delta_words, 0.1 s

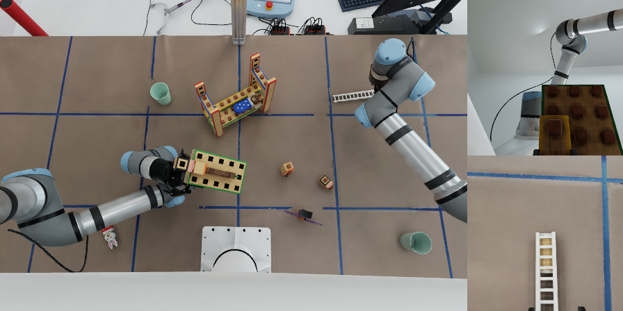R 550 1010 522, 33 94 7, 10 4 -99, 45. L -112 779 119, 86 -43 -27, 22 -16 96, 32. Camera 1103, -2 97 24, 100 2 0

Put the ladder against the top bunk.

R right 23 down 14 away 16 tipnear 2 tipright 5 open 1 L close 32
